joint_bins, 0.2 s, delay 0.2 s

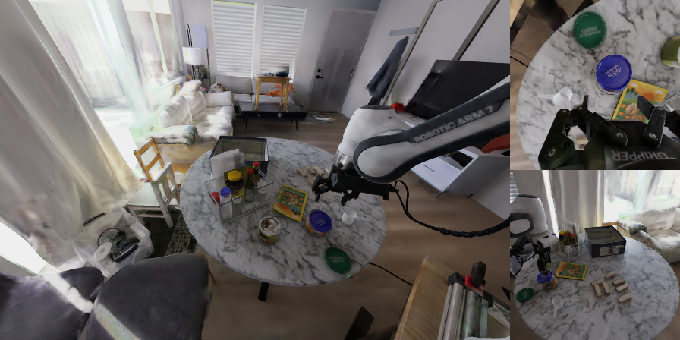R joints -5 3 1 -140 1 144 43, 484 -35 138, -1 1 -100, 75 66 0, 89. Camera 351 457 577, 60 -53 -60, -63 -78 6

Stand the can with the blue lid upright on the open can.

128 127 128 127 126 128 130 255
